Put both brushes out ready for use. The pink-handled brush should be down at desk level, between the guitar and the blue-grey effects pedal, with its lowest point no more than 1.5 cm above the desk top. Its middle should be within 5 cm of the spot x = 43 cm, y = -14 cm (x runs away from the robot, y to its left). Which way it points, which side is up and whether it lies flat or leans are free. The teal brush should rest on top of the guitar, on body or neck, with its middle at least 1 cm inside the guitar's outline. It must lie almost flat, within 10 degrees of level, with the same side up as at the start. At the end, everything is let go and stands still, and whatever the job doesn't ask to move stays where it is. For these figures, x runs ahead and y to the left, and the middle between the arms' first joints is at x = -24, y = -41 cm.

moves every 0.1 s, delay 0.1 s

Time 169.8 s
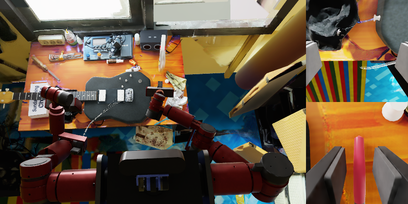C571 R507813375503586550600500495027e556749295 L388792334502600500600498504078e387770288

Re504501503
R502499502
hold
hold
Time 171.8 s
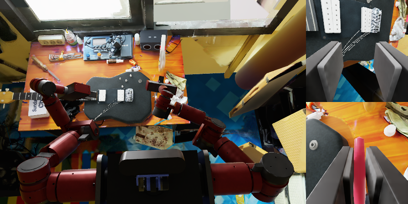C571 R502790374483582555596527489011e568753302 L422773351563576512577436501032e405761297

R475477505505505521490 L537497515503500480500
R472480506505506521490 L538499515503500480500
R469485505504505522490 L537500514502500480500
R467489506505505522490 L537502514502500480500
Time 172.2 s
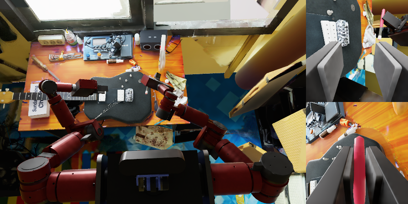C571 R491780376462569562580558485011e570757299 L438771359584552517553416496032e411762295

R467492507505505521490 L537502515503500479500
R465492506504505521490 L537502515502500479500
R476494504503504515490 L527502510500500489500
R484497501502502510490 L519502506
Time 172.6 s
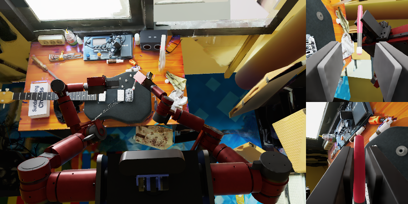C571 R476776379448550569556581484011e567760294 L453772366595525519527404492032e415763293

R493498501501501505490 L510500504
L503499501
hold
hold
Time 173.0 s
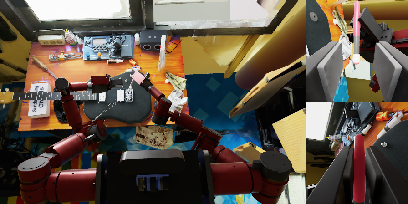C571 R473776380446546570550585483011e565760292 L456772367595524519526404492032e416762293

hold
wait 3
L509504502
L518507504
L523507503
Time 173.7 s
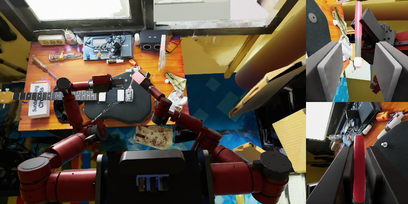C571 R473775380446546570550585484011e566760292 L459773368595524520526404492032e417762293

L524507503
L520505502
L515504501
L510503501
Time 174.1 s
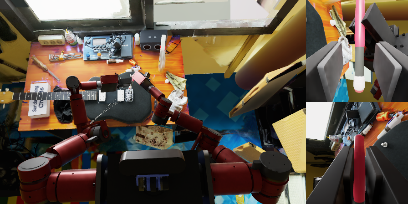C571 R473775380446546570550585484011e566760292 L468776370595524519526404492032e420761292

L506502500e497505497
L502501500e496505498
L499502499
hold
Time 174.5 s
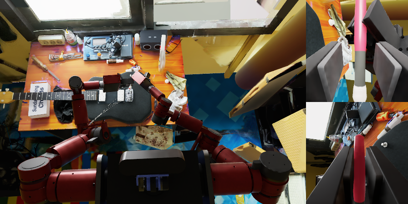C571 R473775380446546570550585484011e566760292 L470776371595524519526404492032e420762292

hold
hold
L500499500500500500476
L501498500500500500476
L500499500500500500491
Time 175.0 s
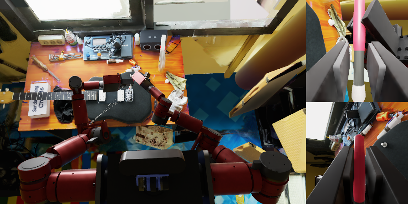C571 R473775380446546570550585484011e566760292 L470776371595524519526404491018e420762292

L500500500500500500491
L500500500500500500491
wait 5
R500500500500500500529
R500500499500500500529
R500500499500500500518
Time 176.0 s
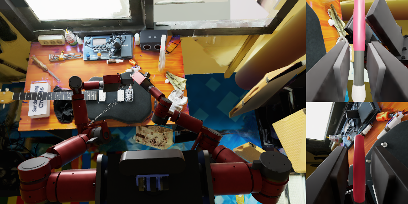C571 R473775379446546570550585484031e566760292 L470776371595524519526404492017e420762292

R501500498
R507495490e512505503 L493498499500499501490
R512491483e518510500 L485496498
R521493473491503498500 L481498501501496511490e495507496
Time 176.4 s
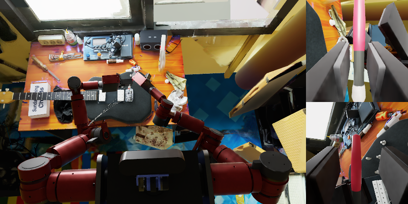C571 R475774376446546570550585484040e568761293 L468775370595525520527404492017e420762292

R525496464482506495500 L479501505501492521490e501507494
R522499462480506495500 L481502506501491522490
R521505461479506495500 L483502509502491521490
R520510462479506495500 L486503512502492522490
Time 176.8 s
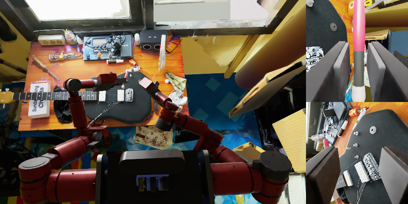C571 R487774362457568559555572458040e568762292 L458776372580551530554416497017e421764291

R519514463479507495500 L487505513501492522490
R520517464478507495500e496494504 L488505514501491522490e494498507
R519517464478507495500e499494506 L489506515502491522490e492498509
R522519467479508494500 L488508516502492523490
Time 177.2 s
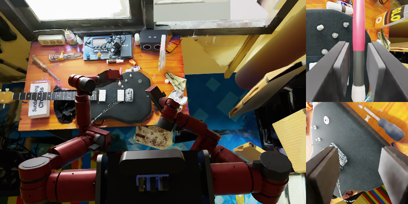C571 R497782345471588536555547431040e564760292 L452778378553574540579440506017e421762293

R521522466478507494500 L490507516501492523490
R519524467477507494500 L490506516501492522490
R519526467477507494500 L490506516501492522490e498486515
R513519476484505496500e507502504 L490506516501492522490e497483516
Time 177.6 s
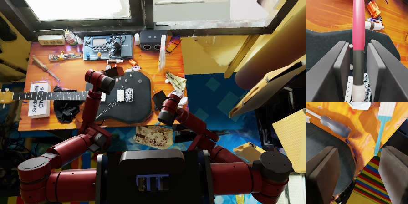C571 R508792331484599506550514414040e563759292 L447782385519587545594470518017e422757298

R508513485490504498500e510501506 L487506517501491523490
R507506495496502498500 L492504512501494517490
R502501499 L496501508501497510490
L498500504500498505490
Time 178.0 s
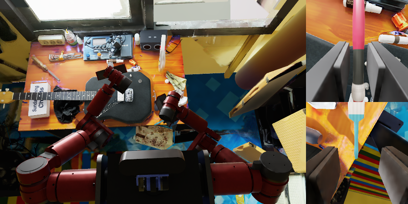C571 R511797325488599494546500411040e565760293 L442785390489588545596498529017e422750303

Re504499504
Re504499503 Le496500502
Le495501501
hold
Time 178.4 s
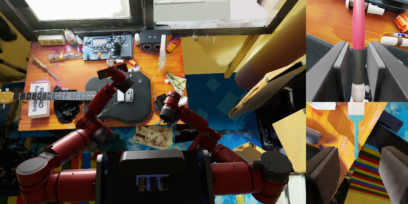C571 R511797326488599494546500411040e565760293 L442785391486588545595500530017e422748304

hold
hold
hold
hold
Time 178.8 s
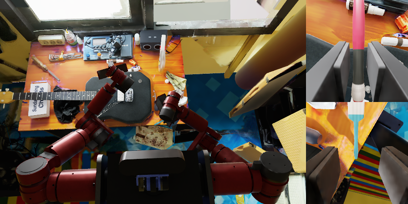C571 R511797325488599494547500412040e565760293 L442785391486588545596501530017e422748304

hold
hold
R500503501500500500484 L492502506
R499506501500501500484 L484503513
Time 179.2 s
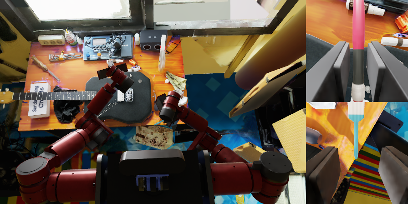C571 R511797326488599494546500411034e565760293 L442785392486588545596500530017e421748305

R499511500500501500495 L473504521
R499515501 L465505528
R500515501e509502503 L465512527
R500515500e509502504 L468520525
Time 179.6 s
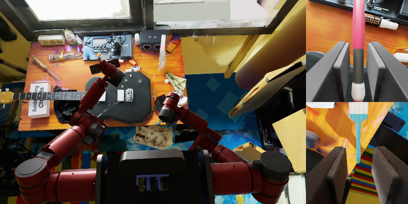C571 R510802326487599494546501411025e566761293 L430788401486588545596500529017e415745308

R502515502 L480533514
R501515500 L491543504
R501512499 L497539499
R501510499 L498529498
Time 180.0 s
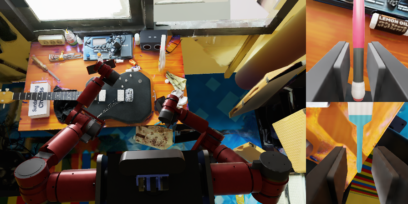C571 R510808326487599494545501411025e569762293 L423802406486588545596500530017e411744310

R500512500 L499522499
R500514500e506502501 L499517499
R501511499e506501503 L500511499
R503507500 L500507500
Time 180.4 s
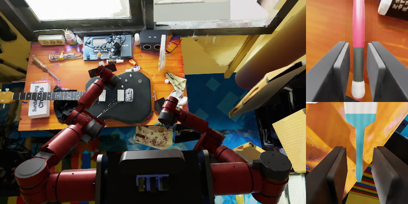C571 R510813326487599494546501411025e570763292 L423811406486588545595500530017e412744309

R501505500 L501504500
R500503500 L501502500
hold
hold
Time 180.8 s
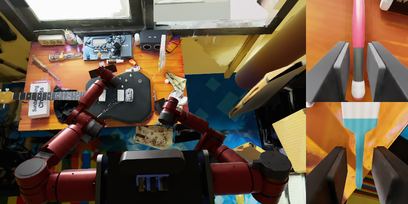C571 R510814326488599494545500411025e571764293 L423813406485588545595501530017e412744310

hold
hold
R500501500500500500475 L500500500500500500514
R500500500500500500475 L500500500500500500514
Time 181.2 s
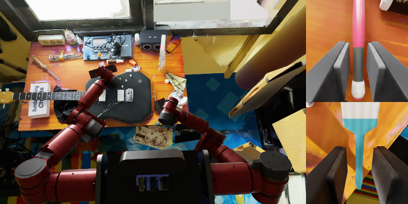C571 R510814326488599494546500411016e571764293 L423813406485588545595501530021e412744310

R500500500500500500492 L500500500500500500505
R500500500500500500494
R500500500500500500494
R500500500500500500494
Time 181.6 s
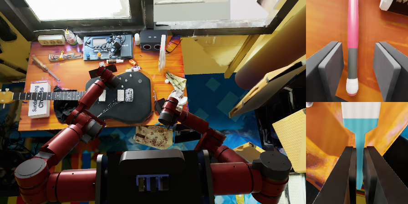C571 R510814326488599494546500411006e571764293 L423813406485588545595501530031e412744310

R500491500 L500491500
R500482500 L500482500
R497465502502496502494 L499467499
R495451503505493504494 L497454497
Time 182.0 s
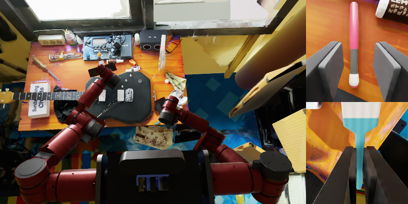C571 R510809326488599494547501412006e570762294 L423807406485588545595501530031e411745309

R478459510508491505494 L491455488
R463470516509489506494 L485459480
R457483518509487506494 L479470472
R453494519509487506494 L475476466
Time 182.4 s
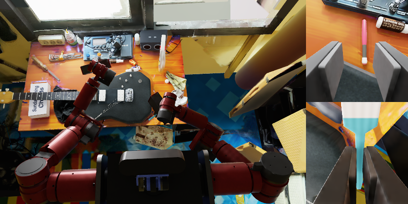C571 R499794330479598502559514421006e565755298 L418788398485588545596501530031e408750307

R453501519508488505494 L481486474
R453504519508488505494 L488492484
R469512512505494503494 L493496492
R484520506 L498500498
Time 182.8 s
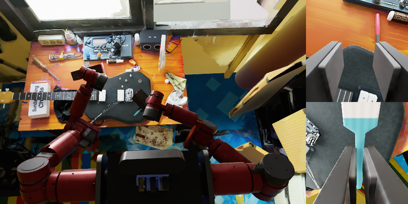C571 R479795338469595509570529434006e557746298 L411782388486588545595500530031e405757303

R494517501
R499510499
R500507500e504499503
R500504500e504498505
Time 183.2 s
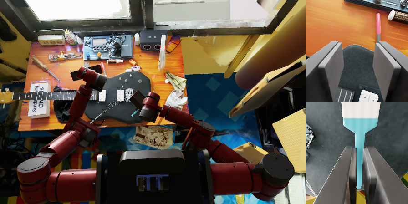C571 R476801339469595509570529434006e554745296 L411782388486588545595500530031e405757303

R502502502
hold
hold
hold
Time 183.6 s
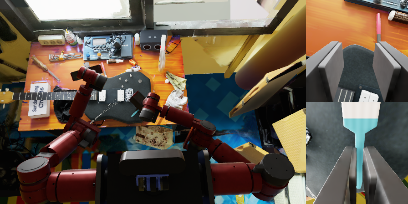C571 R476802339469595510570529435006e555745297 L411782388485588545595501530031e405757303

R500499500500499500540 L500500500500500500540
R501498500500499500540 L500500500500500500540
R502496500500500500540 L500500500500500500531
R502494499500500500538 L500500500500500500511
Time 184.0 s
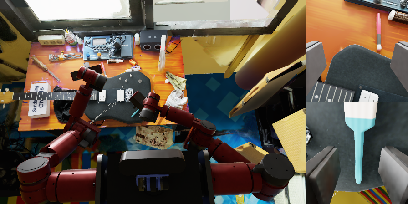C571 R476801339469595509570529435048e555745298 L411782388485588545595501530072e405757303

R504487499500500500522
R506481499
R512473498
R517466496
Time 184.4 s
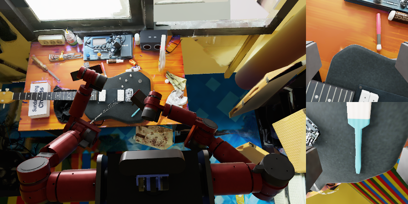C571 R479795338470595509570529435078e558745300 L411782388485588545595501530079e405757303

R524468497
R530471498
R534478498
R537482498
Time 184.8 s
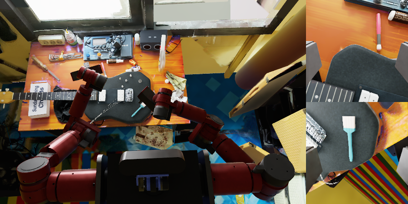C571 R491781336470595509570529435078e565746305 L411782388485588545595501530079e405757303

R528489499
R518493499
R509497499
Re498504497
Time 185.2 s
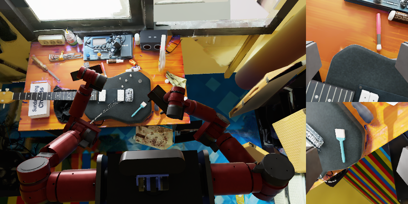C571 R501777336470595510570529435078e572749307 L411782388485588545595501530079e405757303

Re496503497
R498500499
hold
hold
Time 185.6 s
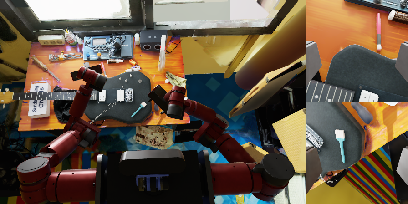C571 R501777336469595509570529435078e572750306 L411782388485588545595501530079e405757303

hold
hold
hold
hold
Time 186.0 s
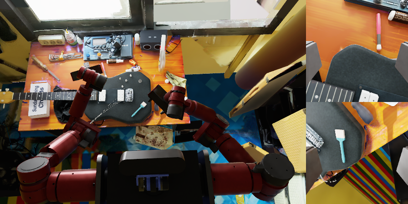C571 R501777336469595509570529435078e572750306 L411782388485588545595501530079e405757303

hold
hold
hold
hold
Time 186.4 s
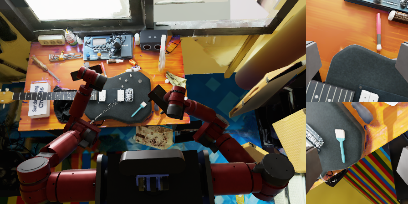C571 R501777336469595509570529435078e572750306 L411782388485588545595501530079e405757303

hold
hold
hold
hold
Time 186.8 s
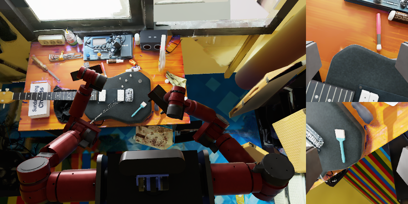C571 R501777336469595509570529435078e571750306 L411782388485588545595501530079e405757302

done
